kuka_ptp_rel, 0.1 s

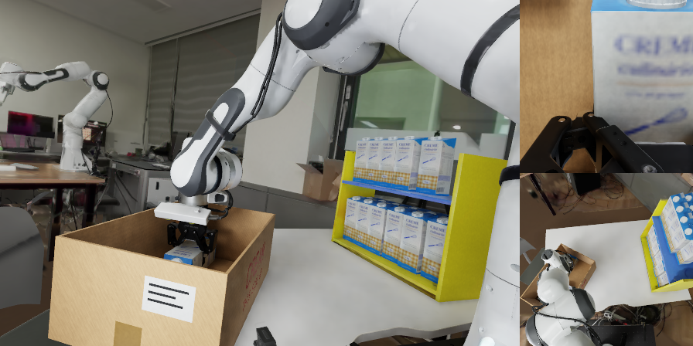R joints 28 52 2 -95 -10 149 64, 591 321 37, 6 -5 -100, 46 89 -1, 68. Camera -176 382 359, 96 -29 -7, -28 -95 12

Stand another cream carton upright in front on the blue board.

PTP_REL {A1 -0.02, A2 -1.44, A3 0.02, A4 -0.58, A5 0.35, A6 -0.86, A7 -0.31}
GRIP(30.0)
